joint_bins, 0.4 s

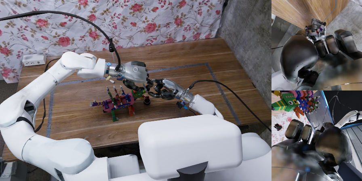R joints -60 -33 -14 -93 10 45 24, 429 -31 269, -22 98 -3, -92 -22 -34, 0, tips 6 -167 231, 6 -174 233, 9 -149 145, 31 -152 139, 49 -153 126. L joints -18 58 76 -104 39 -53 8, 426 -17 298, 9 -36 -93, 11 -92 37, 5, tips -28 163 220, -28 178 218, -17 158 128, 3 162 122, 21 171 111. Camera -174 120 1060, 61 -9 -78, -15 -99 0

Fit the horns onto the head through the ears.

128 128 128 128 128 128 128 51 126 134 131 127 123 130 128 128 128 128 128 128 128 128 128 128 128 128 128 128 128 128 0 128 128 128 128 128 128 128 128 128 128 128 128 128 128 128
